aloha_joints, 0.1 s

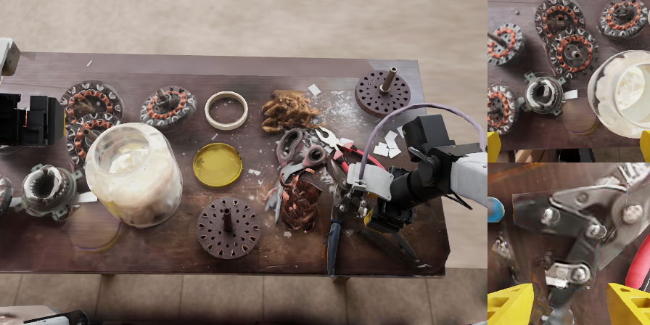R joints 9 95 50 -37 -20 -66, 278 -205 28, 7 36 -93, 97 -23 -2, 50. L joints 13 77 98 -84 6 12, 276 358 312, 47 2 -88, 0 -100 -2, 94. Camera -33 31 808, 46 2 -89, 3 -100 -1
[0.229, 1.347, 1.714, -1.461, 0.097, 0.211, 1.00, 0.162, 1.657, 0.877, -0.654, -0.346, -1.148, 0.53]

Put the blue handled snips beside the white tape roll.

[0.229, 1.347, 1.714, -1.461, 0.097, 0.211, 1.00, 0.174, 1.675, 0.866, -0.626, -0.342, -1.138, 0.52]
